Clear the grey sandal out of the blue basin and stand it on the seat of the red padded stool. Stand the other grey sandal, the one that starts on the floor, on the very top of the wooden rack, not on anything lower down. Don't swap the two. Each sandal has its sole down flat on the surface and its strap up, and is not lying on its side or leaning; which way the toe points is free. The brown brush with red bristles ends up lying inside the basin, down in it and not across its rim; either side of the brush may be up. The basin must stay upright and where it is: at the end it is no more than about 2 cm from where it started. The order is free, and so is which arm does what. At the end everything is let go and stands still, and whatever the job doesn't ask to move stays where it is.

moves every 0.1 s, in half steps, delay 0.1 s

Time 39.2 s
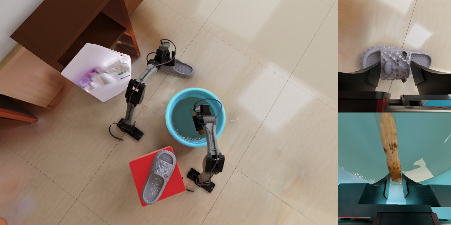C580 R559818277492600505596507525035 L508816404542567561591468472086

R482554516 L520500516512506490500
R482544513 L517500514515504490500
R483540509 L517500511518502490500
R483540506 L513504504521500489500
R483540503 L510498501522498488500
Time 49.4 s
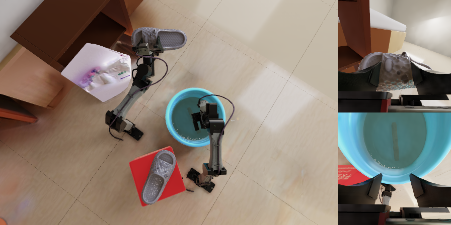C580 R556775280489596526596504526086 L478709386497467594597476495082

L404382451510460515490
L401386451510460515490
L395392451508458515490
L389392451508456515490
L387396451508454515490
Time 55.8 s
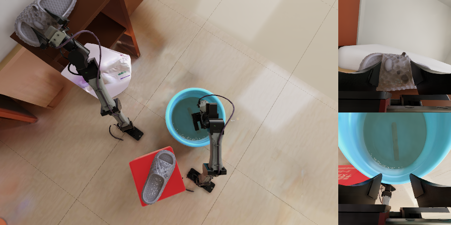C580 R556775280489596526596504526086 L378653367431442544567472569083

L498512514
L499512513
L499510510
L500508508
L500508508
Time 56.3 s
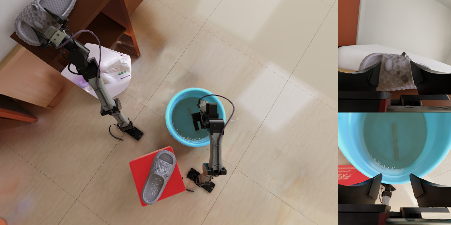C580 R556775280489596526596504526086 L378653367431442544567471568084

L499510510
L499510510
L499510510
L499510510
L499510507
L499510507
L499510507
L500506503
L497506503
L497506503
L497510506
L499508507
L499508507
L497508506
L497510506
L497508506
L504502501497500503500
L508494497499500504500
L521490489
L530488479499498501500
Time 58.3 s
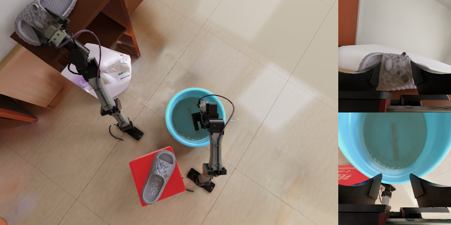C580 R556775280489596526596504526086 L378653368432442544568472568084

L542488473497498497500
L551488463
L548492455497496492500
L543488439500494489500
L529494434501492482509
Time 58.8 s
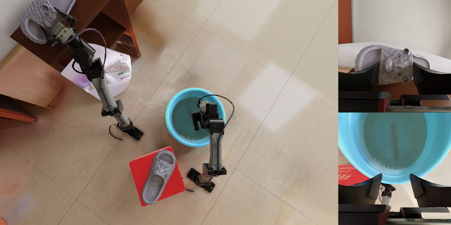C580 R556775280489596526596504526086 L385656371432446550569477568085

L520502434501492479500
L512496435504492481500
L506490438508492486500
L495482444512492490500
L490478447514492494500
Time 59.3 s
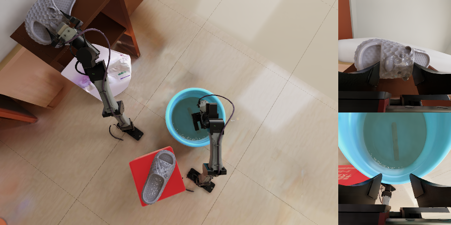C580 R556775280489596526596504526086 L389659370430453554568477569085

L483476451515492495500
L477474457516492498500
L472474460517492499500
L468474464517492502500
L466474469517492502500
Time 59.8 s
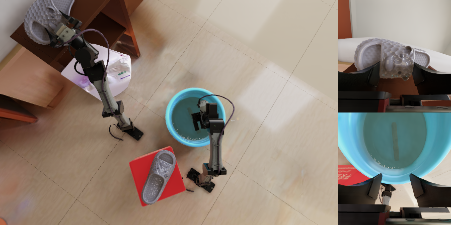C580 R556775280489596526596504526086 L387659370430453554569476568085

L466472469517492502500
L465476473517490502500
L465476473517490502500
L465478476517492502500
L464480477516492501500
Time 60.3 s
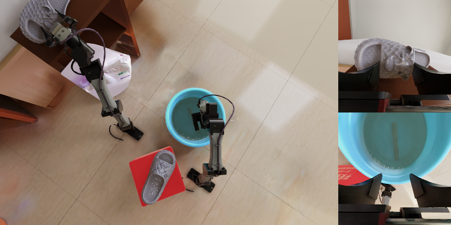C580 R556775280489596526596504526086 L382659371431451553569477568085

L471480475516492501500
L481480474514490500500
L486480471514490500500
L488480469514490500500
L488480469514490500500
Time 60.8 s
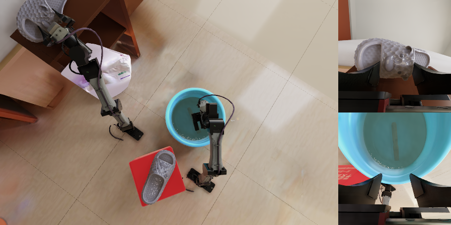C580 R556775280489596526596504526086 L380659372432450553570476568085

L488478466514490500500
L490478466513492498500
L492480468511492500500
L492480468511492500500
L495482470508492500500
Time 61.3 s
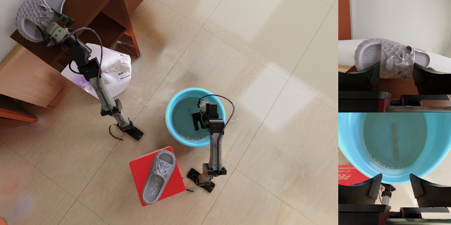C580 R556775280489596526596504526086 L379659372431449551569475568085

L498482473507494501500
L501482476507496501500
L504482479506498503500
L504484481
L507486484
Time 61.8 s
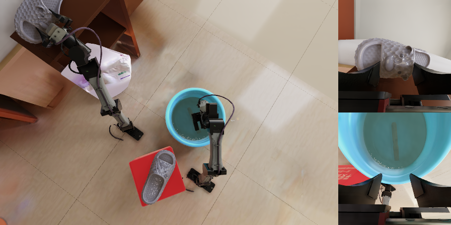C580 R556775280489596526596504526086 L378659371429449548567473569085

L507486484
L508486486
L508486486
L507486487
L508488488
L508488491
L508488494
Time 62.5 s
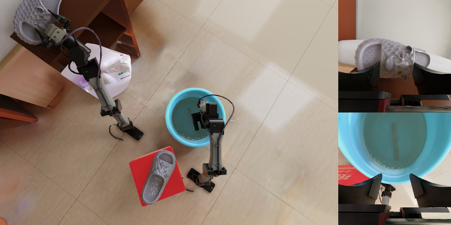C580 R556775280489596526596504526086 L377659370428449547565473571085

L508488497
L510490498
L510490498
L507490498
L507490498
L506490497
L506490497
L506490497
L506490497
L507492498
L504496501
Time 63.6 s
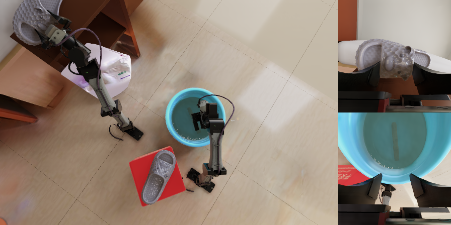C580 R556775280489596526596504526086 L378658368428448547565472571085

L503500506
L502500504
L503500506
L502500504
L502500504
hold
L502500504
L502500504500502500505
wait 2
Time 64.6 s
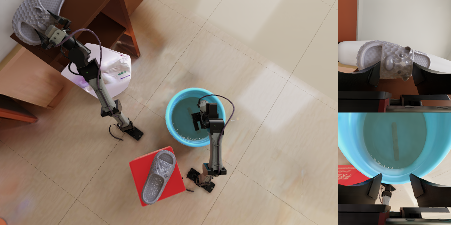C580 R556775280489596526596504526086 L378657368428448547566472570084

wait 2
L503494500503500503500
L504486498506500505500
L510478495506502508500
L515470490507502512500
L524466484507504512500
L532466481506506514500
L542466473503510511500
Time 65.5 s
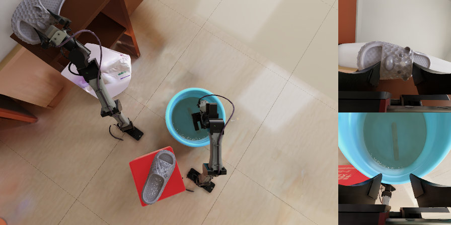C580 R556775280489596526596504526086 L379655368431445547568473568083

L551464463503512508500
L559466449500514506500
L563470438496514504500
L566478436493514502500
L562488443490514499500
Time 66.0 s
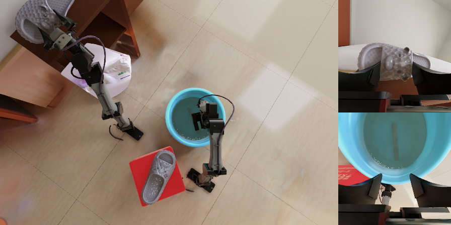C580 R556775280489596526596504526086 L388650363437442552574475562083

L557504460486516498500
L550516476480514498500
L547522479480514498500
L547520476483514498500
L544518467484512496500
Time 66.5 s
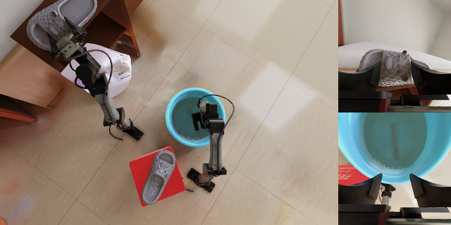C580 R556775280489596526596504526086 L401649356443446563581478554083

L541516462486510495500
L527530471484506491500
L512542478481502485505
L497550483482496481500
L490556490482494478500
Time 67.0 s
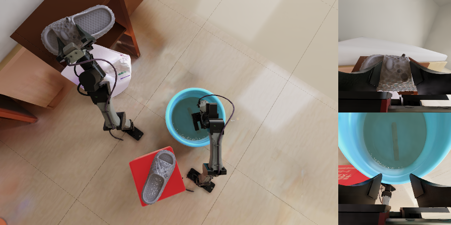C580 R556775280489596526596504526086 L408652352447453571585479549082

L487552493484494479500
L487548493485494481500
L490536493490494485500
L491522489494494489500
L491512486500494492500
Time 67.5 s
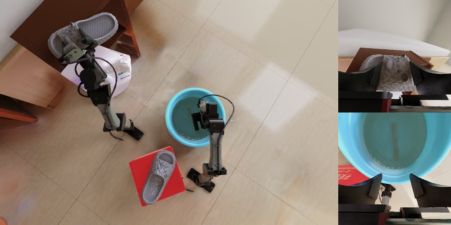C580 R556775280489596526596504526086 L407659353444463574583476551081

L492508485500494494500
L492508485500494494500
L493506488498492496500
L493506493498494496500
L493506496
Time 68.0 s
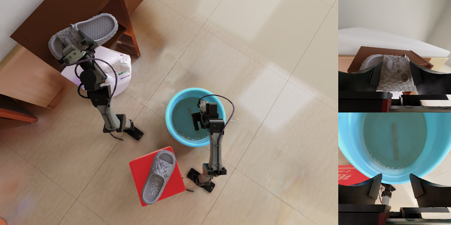C580 R556775280489596526596504526086 L407659351443464573582475552081

L494504497
L497504497
L499504499
L499504499
hold
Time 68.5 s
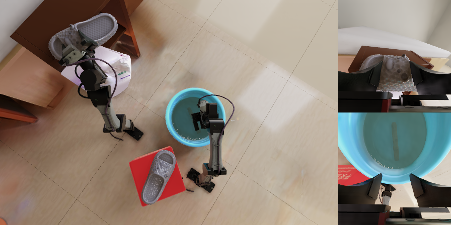C580 R556775280489596526596504526086 L406660351442464573581474552081

hold
L499500499501498499490
L497496500503496497490
L494496503507492496490
L493494504511488494490
L488492510515486492490
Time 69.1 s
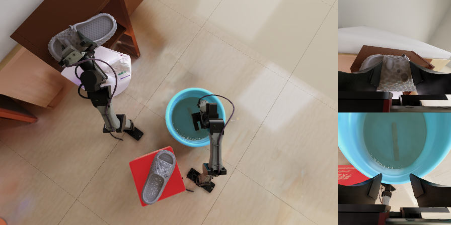C580 R556775280489596526596504526086 L406660350439465571579472554080

L482488510518484492490
L478488515518484492490
L478488515520484494490
L474488519517486494490
L471488525515488495490
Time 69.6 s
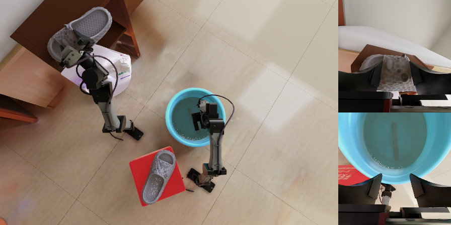C580 R556775280489596526596504526086 L403659351431463562572462558080

L470486529514492497490
L469484534511494497490
L470480538511498502490
L473480541510502510490
L479478540510506515490
